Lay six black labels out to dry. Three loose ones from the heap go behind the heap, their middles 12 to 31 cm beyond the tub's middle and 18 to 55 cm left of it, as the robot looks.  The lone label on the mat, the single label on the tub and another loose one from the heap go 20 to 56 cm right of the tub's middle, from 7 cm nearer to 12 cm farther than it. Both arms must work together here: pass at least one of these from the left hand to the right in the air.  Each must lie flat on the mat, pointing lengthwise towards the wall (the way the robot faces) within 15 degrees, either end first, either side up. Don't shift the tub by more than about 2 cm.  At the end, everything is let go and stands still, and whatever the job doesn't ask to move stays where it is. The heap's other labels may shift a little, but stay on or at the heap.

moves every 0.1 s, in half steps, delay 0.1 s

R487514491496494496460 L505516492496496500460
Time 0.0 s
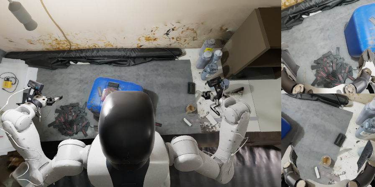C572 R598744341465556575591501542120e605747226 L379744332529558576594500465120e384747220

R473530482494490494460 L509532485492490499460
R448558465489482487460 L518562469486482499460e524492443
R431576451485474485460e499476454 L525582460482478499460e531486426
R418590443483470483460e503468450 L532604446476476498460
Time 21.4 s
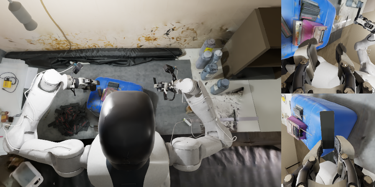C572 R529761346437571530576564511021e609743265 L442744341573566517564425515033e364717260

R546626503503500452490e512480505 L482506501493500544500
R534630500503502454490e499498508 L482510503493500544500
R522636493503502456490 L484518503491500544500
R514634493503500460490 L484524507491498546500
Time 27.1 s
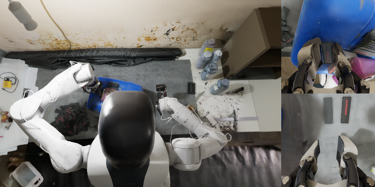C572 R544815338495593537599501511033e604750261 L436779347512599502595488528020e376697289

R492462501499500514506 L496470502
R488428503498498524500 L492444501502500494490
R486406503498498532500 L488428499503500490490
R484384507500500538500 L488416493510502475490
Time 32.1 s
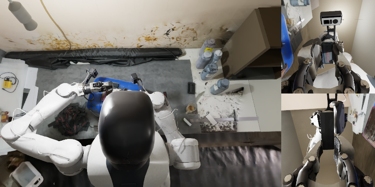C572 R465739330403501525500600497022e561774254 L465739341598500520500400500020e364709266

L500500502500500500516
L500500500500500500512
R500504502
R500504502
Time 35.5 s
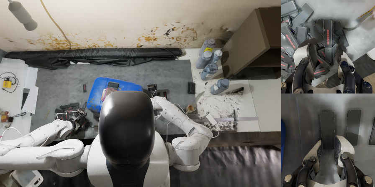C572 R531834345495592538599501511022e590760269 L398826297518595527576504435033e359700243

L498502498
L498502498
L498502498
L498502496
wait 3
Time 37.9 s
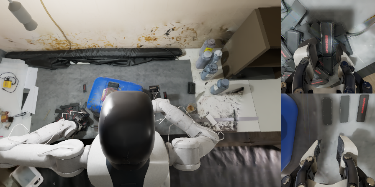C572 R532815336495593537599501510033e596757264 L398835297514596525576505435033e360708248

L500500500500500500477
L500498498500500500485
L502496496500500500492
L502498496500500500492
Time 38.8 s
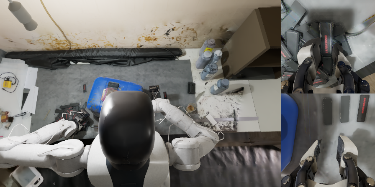C572 R532815336495593537599501510033e596757264 L399835297514596524576505435020e360707248

L487442511502496500490
L473434518502494498490
L446452533502488498490
L429474543502484500490
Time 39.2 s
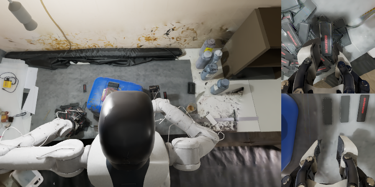C572 R532815336495593537599501510033e596757264 L395825297514596524578504438020e359700244

L433490576502474500490
L447496603502466500490
L468498628504462498490
L479498635504460498490
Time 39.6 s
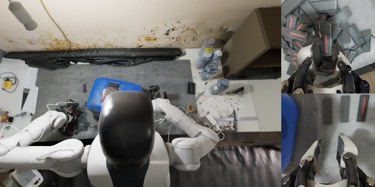C572 R532815336495593537599501510033e596757264 L383823312510596526589503455020e359702247

L489500640502460498490
L495500638502460498490
L499500640504460498490e534576568
L499502638502460498490e545578571
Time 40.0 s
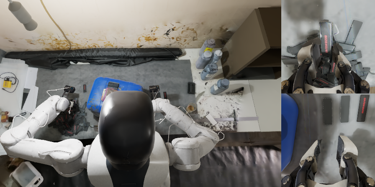C572 R532815336495593537599501510033e596757264 L381824338503596528599502483020e363714260

L502520620500460496490
L499534610502464498490
L499542576502478500490
L499550542500488500490
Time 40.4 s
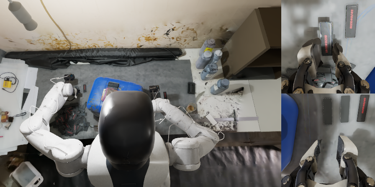C572 R532815336495593537599501510033e596757264 L381829360497596528600500508020e373727274

L495538516500494500490
L498524506
L496510502
hold
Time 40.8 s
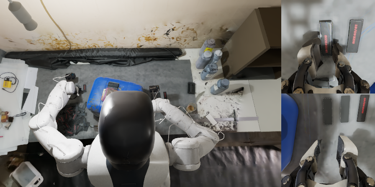C572 R532815336495593537599501510033e596757264 L381835364496596528599500512020e379732279

hold
hold
L500500502502500500515
L500500500500500500515
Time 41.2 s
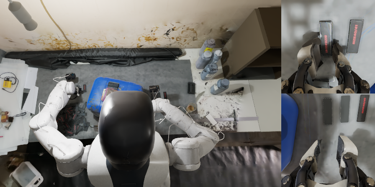C572 R532815336495593537599501510033e596757264 L381836364496596528599500512021e380732279

L500500500500500500512
hold
hold
hold
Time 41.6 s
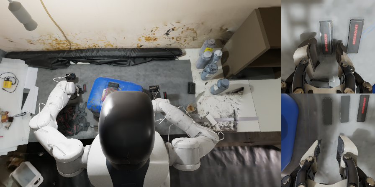C572 R532815336495593537599501510033e596757264 L381836364496596528599500512034e379732279

hold
L500478500
L500456500
L493434482498490500500
L488424465496480500500
L475448428492464499500
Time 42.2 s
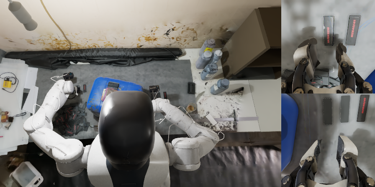C572 R532815336495593537599501510033e596757264 L380827361494596526599501517034e374727275

L466474400490450499500
L458496375484444501500
L458498373484442501500
L461504387488448501500e478490436
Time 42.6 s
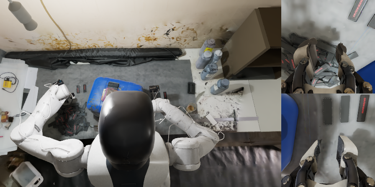C572 R532815336495593537599501510033e596757264 L372822340487598515585504552034e366721264

L464512399488454501500e486496445
L482522435492470499500
L488526465496486500500
L499516488
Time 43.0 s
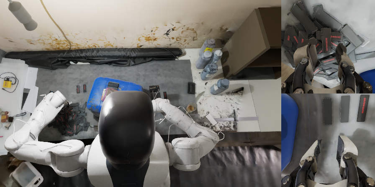C572 R532815336495593537599501510033e596757264 L366824324483599504568509573034e364720255

L498506496
hold
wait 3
L510518493498500500500
L519536483494500498500
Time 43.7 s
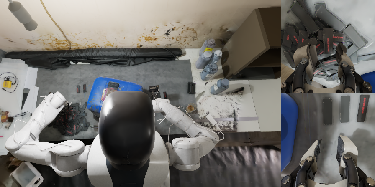C572 R532815336495593537599501510033e596757264 L366826323484599503567509574034e364721255

L517542479494500498500
L509536483
L503522490
L502514494
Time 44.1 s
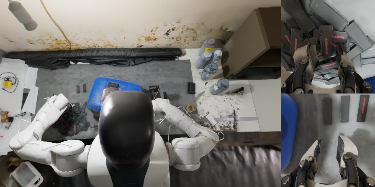C572 R532815336495593537599501510033e596757264 L369833321485599501567510573034e365725256

L500506496
L500504496
L500502496
hold
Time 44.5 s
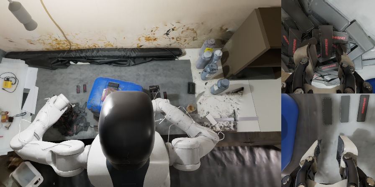C572 R532815336495593537599501510033e596757264 L369834320485599501567510573034e366725256

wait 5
L500500500498500500477
L498500500498500500477
L502498502500500498485
L506496504502500498492
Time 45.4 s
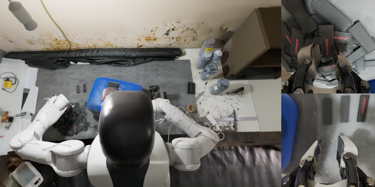C572 R532815336495593537599501510033e596757264 L368834319484599500567511573020e366725256

L504496504500500500492
L498498502500500500492
hold
hold
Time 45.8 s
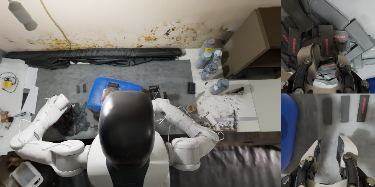C572 R532815336495593537599501510033e596757264 L369833320485599501567510573020e366725256

L496498500
L496498500
hold
hold
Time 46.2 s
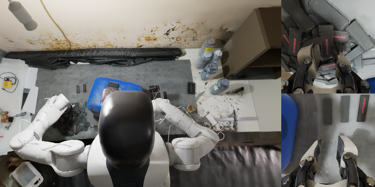C572 R532815336495593537599501510033e596757264 L369833320485599501567510573020e366725256

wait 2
L500480504
L497460508
L498444534504512500490
L498440554506520500490
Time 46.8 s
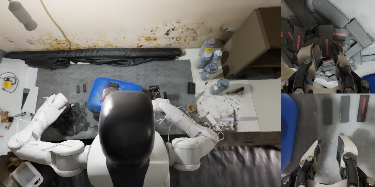C572 R532815336495593537599501510033e596757264 L368829321485599500568510573020e365723256

L501466582510536499490
L501490602514548499490
L503506612514554499490
L502510618514556499490
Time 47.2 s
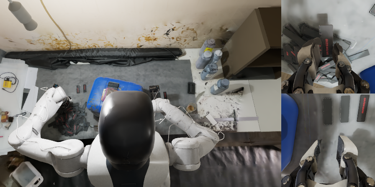C572 R532815336495593537599501510033e596757264 L368823338487598512586505550020e366722262

L501524612514552499490
L499536606514550499490
L497548570508532499490
L498554538504514498490e549542541
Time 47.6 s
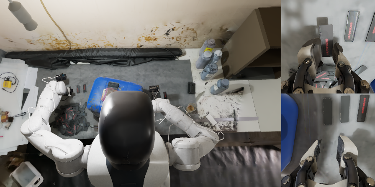C572 R532815336495593537599501510033e596757264 L368829360496597525599501515020e374729274

L497542514e535532520
L504528504
L500512502
L502504502
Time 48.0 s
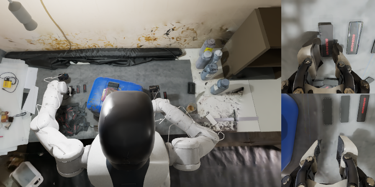C572 R532815336495593537599501510033e596757264 L368836363497597526599500511020e380734279

hold
hold
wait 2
L502500500500500500515
L502500500500500500515
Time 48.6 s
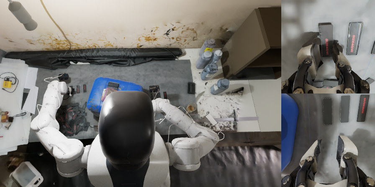C572 R532815336495593537599501510033e596757264 L368836363497596526599500511021e381734279

L500500500500500500512
hold
hold
hold
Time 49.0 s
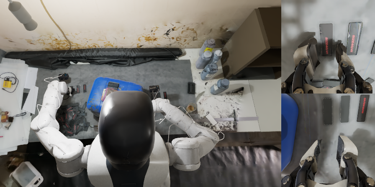C572 R532815336495593537599501510033e596757264 L368836363497596526599500511034e380733279

hold
L500478500
L500456498
L501418484
L506394470
L509396454
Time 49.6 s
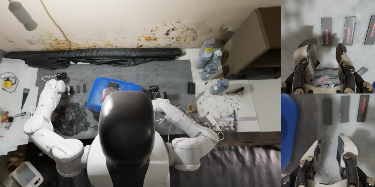C572 R532815336495593537599501510033e596757264 L368825361497597526599500512034e374728274

L512408441
L509436450
L506458468
L505482484
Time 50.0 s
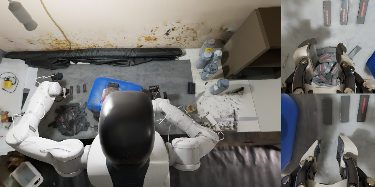C572 R532815336495593537599501510033e596757264 L370809351497596526599500512034e365718262

L500494494
hold
hold
hold
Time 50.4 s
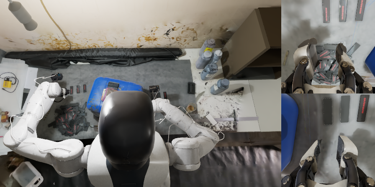C572 R532815336495593537599501510033e596757264 L370807350497596526599500511034e364716261

hold
hold
hold
hold
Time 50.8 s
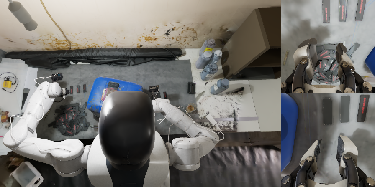C572 R532815336495593537599501510033e596757264 L370807350497596526599500511034e364716261

hold
hold
hold
hold
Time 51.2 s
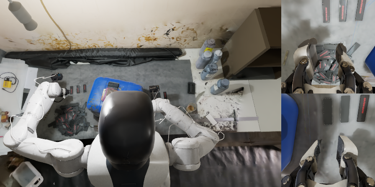C572 R532815336495593537599501510033e596757264 L370807350497596526599500511034e364716261

hold
hold
hold
hold
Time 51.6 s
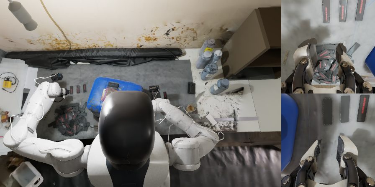C572 R532815336495593537599501510033e596757264 L370807350497596526599500511034e364716261

done
